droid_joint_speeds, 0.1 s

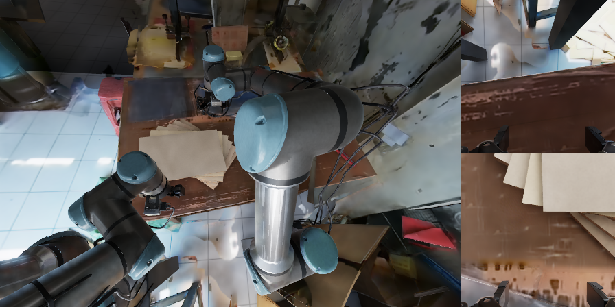R joints 95 -56 86 -119 -90 6, 656 -109 59, -2 0 -100, 1 100 0, 88. L joints 35 -104 146 -132 -90 -47, 277 135 58, 2 -1 -100, 16 99 0, 88. Camera 81 -1 757, 43 -19 -89, -21 -97 10

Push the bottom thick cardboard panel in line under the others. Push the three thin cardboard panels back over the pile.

[0.02, 0.09, 0.04, -0.12, 0.00, 0.02, 0.00, 0.01, 0.20, 0.08, -0.28, 0.00, 0.01, 0.00]
